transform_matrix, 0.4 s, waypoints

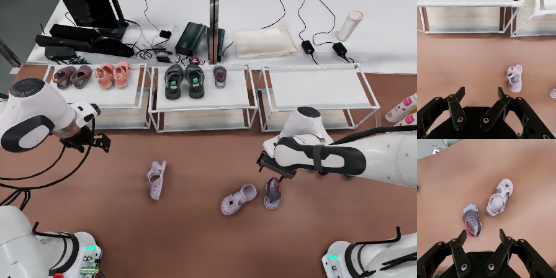R 308 -238 106, -29 14 -95, 43 90 1, 85. L 335 438 253, 0 0 -100, 4 -100 0, 83. Camera 6 6 1012, 46 2 -89, 3 -100 0
right matrix: -0.856 0.430 -0.288 0.308 0.405 0.903 0.145 -0.238 0.322 0.007 -0.947 0.106; gripper: 0.085
left matrix: 0.999 0.037 -0.003 0.335 0.037 -0.999 -0.005 0.438 -0.003 0.004 -1.000 0.253; gripper: 0.083

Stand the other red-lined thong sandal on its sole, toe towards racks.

right matrix: -0.934 0.248 -0.256 0.278 0.240 0.969 0.063 -0.268 0.264 -0.002 -0.965 0.083
left gripper: 0.084
